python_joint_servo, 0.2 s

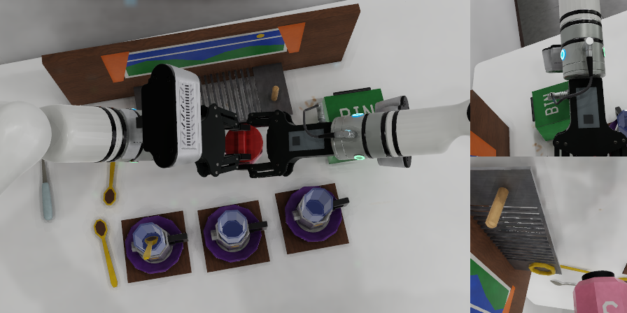R joints 40 101 60 43 -55 52 -292, 423 -6 138, 23 83 -50, -97 14 -20, 52. L joints -55 -86 -57 -64 -107 58 263, 411 6 200, 8 -69 -72, -96 14 -24, 31. Camera 174 51 929, 29 -5 -96, -16 -99 0
right.servo_j([0.707, 1.761, 1.048, 0.758, -0.952, 0.908, -5.095])
right.gripper.move(0.052)
left.servo_j([-0.955, -1.499, -0.989, -1.108, -1.861, 1.014, 4.593])
left.gripper.move(0.031)

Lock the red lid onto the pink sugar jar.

right.gripper.move(0.011)
left.servo_j([-0.952, -1.509, -0.986, -1.096, -1.860, 1.013, 4.603])
left.gripper.move(0.000)
